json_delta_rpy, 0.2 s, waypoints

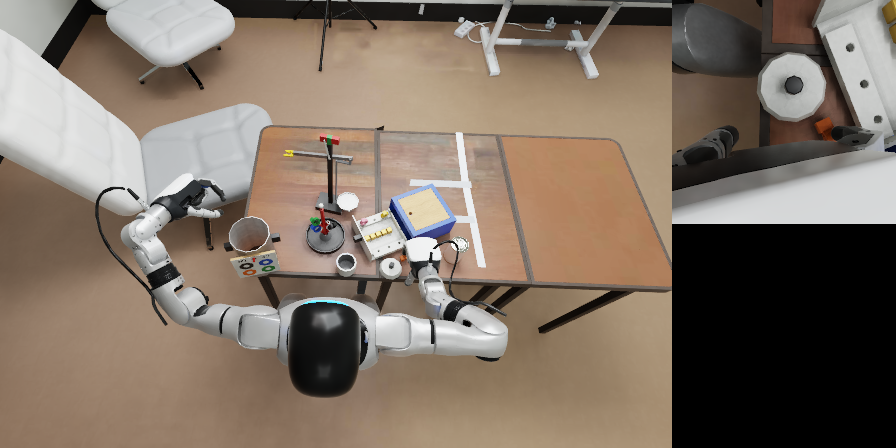R 262 -221 35, 1 27 -96, 100 2 2, 82, tips -20 86 175, -20 184 178, -20 111 95, -39 113 88, -57 125 83. L 319 288 264, 4 -77 -64, 100 2 4, 27, tips 5 115 170, 5 154 172, 13 112 98, 34 115 95, 53 125 92. Camera -173 -20 1067, 49 1 -87, 4 -100 0

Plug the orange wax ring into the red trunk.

{"right": {"position": {"x": -4.1, "y": -3.8, "z": -2.0}, "rotation": {"roll": 0.1, "pitch": 0.8, "yaw": -0.1}, "grip": 0.85, "thumb": {"thumb_x": 0.0, "thumb_y": 0.8, "thumb_z": 0.0}, "index": {"index_x": 0.0, "index_y": -0.4, "index_z": 0.0}, "little": {"little_x": 0.0, "little_y": 0.0, "little_z": -0.1}}, "left": {"position": {"x": 0.0, "y": -0.1, "z": 0.1}, "rotation": {"roll": 0.0, "pitch": -0.1, "yaw": 0.0}, "grip": 0.29, "thumb": {"thumb_x": 0.0, "thumb_y": 0.1, "thumb_z": 0.0}, "index": {"index_x": 0.0, "index_y": -0.9, "index_z": -0.3}}}
